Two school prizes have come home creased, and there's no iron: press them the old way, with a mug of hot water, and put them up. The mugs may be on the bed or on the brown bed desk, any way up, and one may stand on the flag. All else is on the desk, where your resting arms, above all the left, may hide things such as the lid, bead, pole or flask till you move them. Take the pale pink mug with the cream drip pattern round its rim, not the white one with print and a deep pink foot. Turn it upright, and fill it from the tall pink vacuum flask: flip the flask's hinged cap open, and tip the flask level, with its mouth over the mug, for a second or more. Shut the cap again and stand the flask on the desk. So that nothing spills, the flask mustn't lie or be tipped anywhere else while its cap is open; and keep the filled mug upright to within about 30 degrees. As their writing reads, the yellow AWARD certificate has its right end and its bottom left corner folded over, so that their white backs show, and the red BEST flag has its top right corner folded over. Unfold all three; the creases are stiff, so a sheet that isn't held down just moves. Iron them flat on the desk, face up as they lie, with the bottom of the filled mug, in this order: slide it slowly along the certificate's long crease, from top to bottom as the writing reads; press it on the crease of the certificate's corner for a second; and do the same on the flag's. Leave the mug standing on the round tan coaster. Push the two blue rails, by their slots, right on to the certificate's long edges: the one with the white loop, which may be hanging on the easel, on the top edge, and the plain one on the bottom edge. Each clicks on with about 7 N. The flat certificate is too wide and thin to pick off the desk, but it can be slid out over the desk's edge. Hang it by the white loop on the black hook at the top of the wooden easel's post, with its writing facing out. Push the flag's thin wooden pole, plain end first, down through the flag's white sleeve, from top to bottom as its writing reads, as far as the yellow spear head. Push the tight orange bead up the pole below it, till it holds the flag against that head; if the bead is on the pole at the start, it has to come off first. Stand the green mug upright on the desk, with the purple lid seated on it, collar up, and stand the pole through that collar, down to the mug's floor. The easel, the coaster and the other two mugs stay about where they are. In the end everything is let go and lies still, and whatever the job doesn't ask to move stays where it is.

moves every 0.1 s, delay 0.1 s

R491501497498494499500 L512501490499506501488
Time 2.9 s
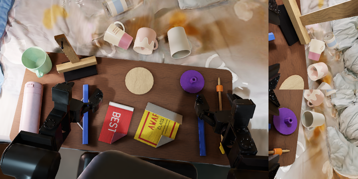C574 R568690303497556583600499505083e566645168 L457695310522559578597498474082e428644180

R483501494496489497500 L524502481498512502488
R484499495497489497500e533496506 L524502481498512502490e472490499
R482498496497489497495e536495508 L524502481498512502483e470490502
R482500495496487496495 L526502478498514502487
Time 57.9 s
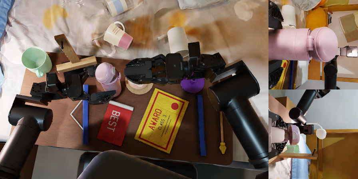C574 R492661309401510496496500600000e587644232 L484688310599503517517499401064e414648224

R495500500 L499502500
L499503499
L499503499
L499503499
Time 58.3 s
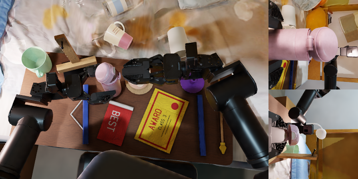C574 R490661309401510496496500600000e586644232 L484688310599503517517499401064e414648224

L499503500
L499503500
L500502499
L500502499
L499502500
L499502500
L499502499
L499502499
L500502500
L500502499
L499502499
L499502500
L499502500
L499502499
L499502499
L500502500
L500502499
L499502499
L499502500
L499502500
L499502499
R491502499 L499504499
R482504499 L500505500
R478501498 L499505500
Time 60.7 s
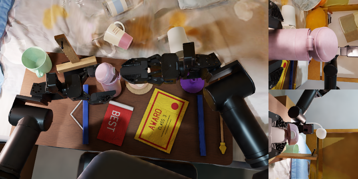C574 R488661309401510496496500600000e585644233 L484688310599503517517500401064e414648224

R481498498 L499505499
R484491498 L499505499
R485487498 L500505499
R483487497 L500505498
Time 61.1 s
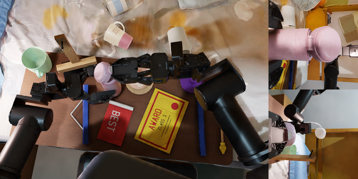C574 R480660309401510497497500600000e582645234 L484688310598502517517500401064e414648225

R482488498 L500505498
R481491497 L500505499
R481494497 L500505499
R481497497e495497508 L500505498
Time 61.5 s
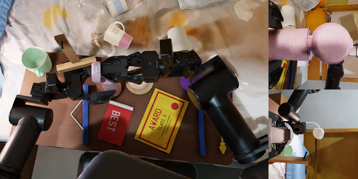C574 R473656308401510496496500600000e580645236 L484688310598502517517500401064e414648225

R481499498e496497509 L500505498
R505498499 L500505498
R527496501 L500505498
R538495504 L500505498
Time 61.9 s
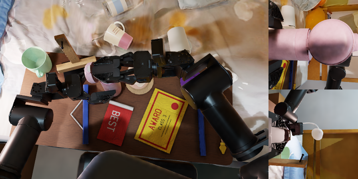C574 R469655308401510496496500600000e579645238 L484688310599502517517500401064e414648225

R523496502 L500505498
R522494496501500497500 L500505499
R528491489501500494500 L500505498
R535490489501501493500 L500505498
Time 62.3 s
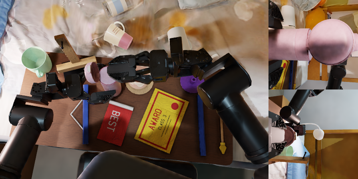C574 R482653307401514496496500600000e588642235 L484688310599502517517500401064e414648225

R520493492500501497500 L499505499
R519493490500501496500 L499505498
R526492485500501492500 L500505498
R532488485502501491500 L500505499
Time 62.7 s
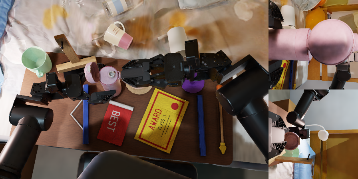C574 R490650303402520497497501600000e597639231 L484688310599502517517500401064e414648225

R519491489501500495500 L499505498
R519493489501500495500 L499505498
R526492486500501492500 L500505499
R530490486501501492500 L500505498
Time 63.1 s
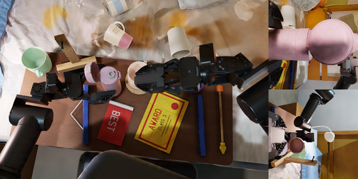C574 R502647297405531498499500600000e608632226 L484688310599502517517500401064e414648225

R519492489501500495500 L499505498
R515495491500501495500 L499505499
R515494491500501495500 L500505498
R516494493501500496500 L500505498
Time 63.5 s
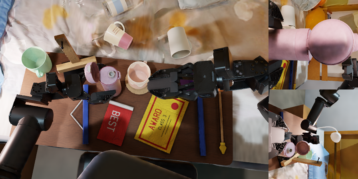C574 R510644293408539500500500600000e615626223 L484688310599502517517500401064e414648225

R512496494501500497500e507494492 L499505499
R510497494500500497500e505496493 L499505498
R508497495 L500505498
R508498496500500498500 L500505499
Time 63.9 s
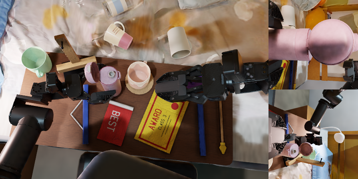C574 R514642291410543500500500600000e618622220 L484688310599502517517500401064e414648225

R507499495 L499505498
R507498496500500498500 L499505498
R507498496 L500505499
R504498497 L499505498
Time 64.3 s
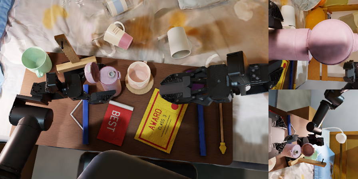C574 R517641289411546501500500600000e620620219 L484688310599502517517500401064e414648225

R502500498 L499505498
L500505499
L500505498
L499505498
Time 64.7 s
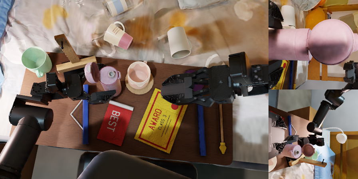C574 R517641289411546501500500600000e621620218 L484688310599502517517500401064e414648225

L499505499
L499505499
L499505498
L499505498
L500502498
L499499498
L499499498499500501515
L499500500500500501515
L499500500500500500513
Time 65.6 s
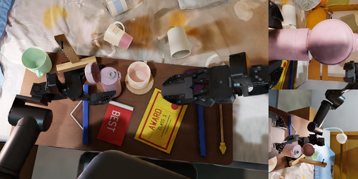C574 R518641288411546500500500600000e621619218 L484688309599503517517499401068e413648224

L499501500500500500507
hold
hold
hold
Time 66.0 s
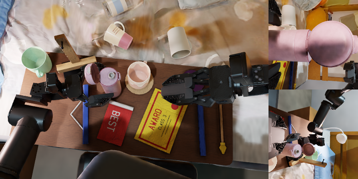C574 R518641288411546500500500600000e621619218 L484688309598503517517499401078e413648223

hold
L499500502499492501500
L499500504499485501500
L499502499499483501500
L498502500498482501500
L499501500498482501500
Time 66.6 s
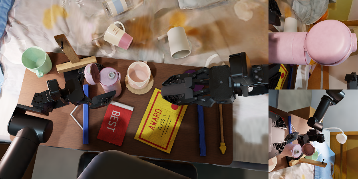C574 R518641288411546500500500600000e621619218 L484687312592505538538499407078e412648213

L499500500498482501500
L499500500498483501500
L499500500499483501500
L498500500499482501500
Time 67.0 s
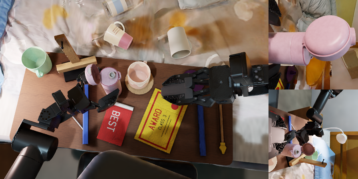C574 R518641288411546500500500600000e621619218 L483687314579507561561499421078e415647200

L498501499498482501500
L498500499498482501500
L498500499499482500500
L498500499499482500500
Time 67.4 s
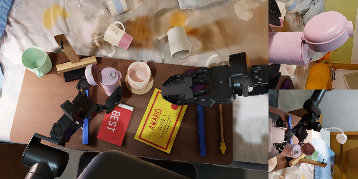C574 R518641288411546500500500600000e621619218 L482687315562509578578499437078e421646190

L498500499498482501500e507497488
L499499500498482501500e502497493
L501500499499484501500
L503501498499491500460
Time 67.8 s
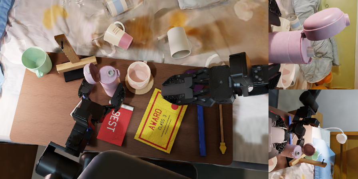C574 R518641288411546500500500600000e621619218 L479687316538511592592500462078e426645184

L503501498499498499460e499500500
L500500500500500500460e494500502
L500500500500500500460
L500500500500500500460
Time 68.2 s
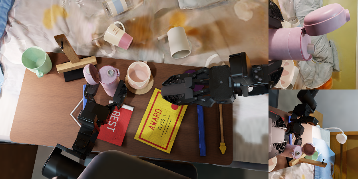C574 R518641288411546500500500600000e621619218 L480687315531511594595499469064e428646183

L500500499500500500460
L500501499
L500500500
L500500500
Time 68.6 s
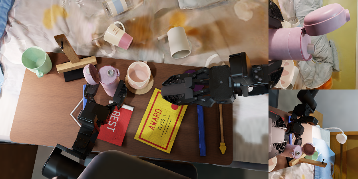C574 R518641288411546500500500600000e621619218 L480687315531511594595499469064e428645183

hold
L498483503500503502490
L496466507501506504490
L500467514503511507490e464495515
L506483517503515510490e465499527
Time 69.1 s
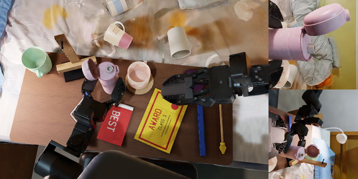C574 R518641288411546500500500600000e621619218 L480680317537513592593503463064e423644184

L509492519503516511490
L509490520503515510490
L508491521503515510490
L508492520504516510490
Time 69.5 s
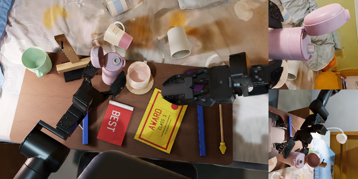C574 R518641288411546500500500600000e621619218 L484678323555517582580517443064e412644196

L509493520504515510490
L509493519503515511490
L511493515504513513490
L510493513506510514490
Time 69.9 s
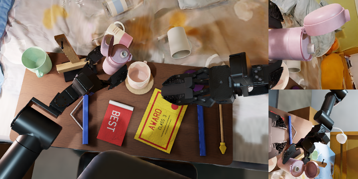C574 R518641288411546500500500600000e621619218 L488676330568524569562531428064e406644210

L513495504507507515490
L513494500509504516490
L513494496510502516490
L510495496510501516490
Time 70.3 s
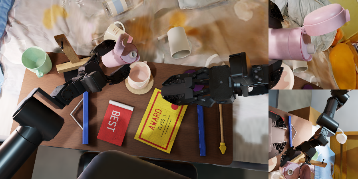C574 R518641288411546500500500600000e621619218 L492676332568532566547551428064e403642217

L506495497509501516490
L503494499509500516490
L500492502510500516490
L499492502510501515490
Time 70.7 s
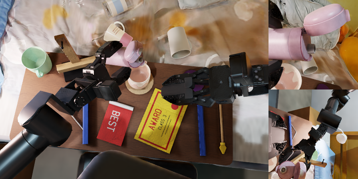C574 R518641288411546500500500600000e621619218 L493675331560538570534568435064e402641219

L497494503510501516490
L497495502509501516490
L498495502509501516490
L497495503510500516490
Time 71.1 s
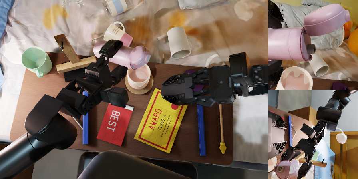C574 R518641288411546500500500600000e621619218 L492674332552540575516582445064e401640222

L497496502510500516490
L499497501509501516490
L499498501509501516490
L498499502509500516490
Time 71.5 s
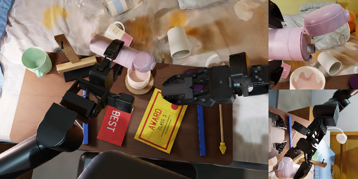C574 R518641288411546500500500600000e621619218 L490673333541540582492591459064e401641225

L499500501509500516490
L500499501509500516490
L501499501506500509490
L501498501
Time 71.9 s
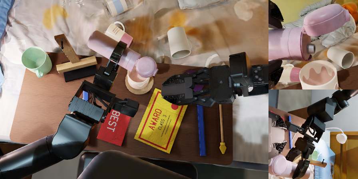C574 R518641288411546500500500600000e621619218 L489674333533538587472591471064e403642227

L500497501
L500496502
L500497502
L500497501
L500497501
L500497501
L500497501
L500497501
L500497501
